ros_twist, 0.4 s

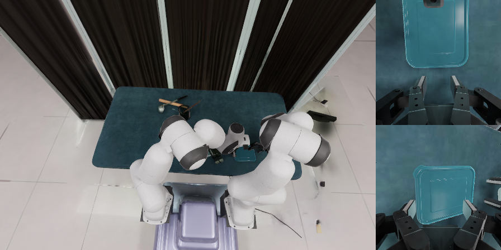R 319 -363 56, -3 46 -88, -6 88 47, 72. L 306 -219 45, 1 -12 -99, -100 -6 -1, 38. Camera -193 45 1229, 50 3 -86, 5 -100 -1

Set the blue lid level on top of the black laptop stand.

right_twist: {linear: {x: 0.000, y: 0.000, z: 0.000}, angular: {x: 0.00, y: 0.00, z: 0.00}}
right_gripper: {position: 0.072}
left_twist: {linear: {x: 0.001, y: 0.000, z: -0.001}, angular: {x: 0.00, y: 0.00, z: 0.00}}
left_gripper: {position: 0.038}
